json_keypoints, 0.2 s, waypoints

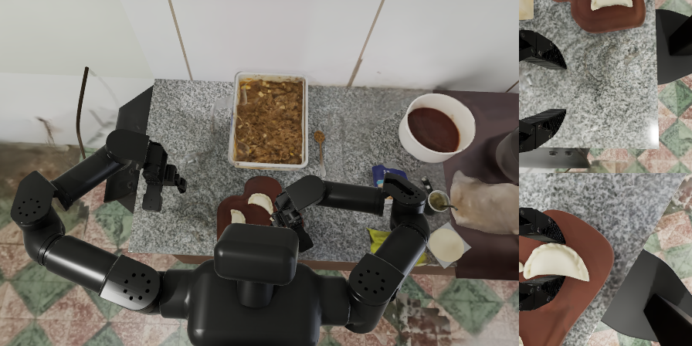R 268 -85 31, 1 0 -100, -50 87 0, 48. L 352 301 147, 0 1 -100, 2 100 1, 61. Camera -40 -5 1356, 36 1 -93, 4 -100 1
{"right": {"points": [266.6, -85.9, 151.1, 284.4, -114.8, 31.1, 250.7, -55.8, 31.1]}, "left": {"points": [351.3, 300.6, 267.4, 352.5, 341.9, 147.6, 350.7, 260.7, 147.2]}}

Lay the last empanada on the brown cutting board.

{"right": {"points": [264.0, -84.8, 149.1, 280.6, -112.5, 29.0, 247.7, -55.6, 29.3]}, "left": {"points": [351.3, 300.7, 267.4, 352.5, 342.1, 147.6, 350.7, 260.6, 147.2]}}
